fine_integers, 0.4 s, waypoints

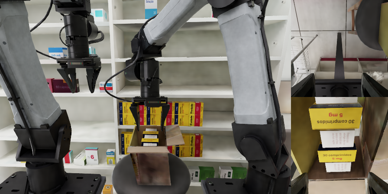R 195 11 162, -21 -1 -98, 0 -100 1, 67. L 200 210 277, 3 1 -100, 0 -100 -1, 54. Camera -278 -8 368, 97 6 -24, 6 -100 -1
19466,1112,16152,31166,-67,-3301,6674,19961,21020,27665,-31352,9,-453,5398

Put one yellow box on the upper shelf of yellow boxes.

19827,1736,12352,31306,-135,-3178,6206,19961,20970,27665,-31415,-62,-568,5515
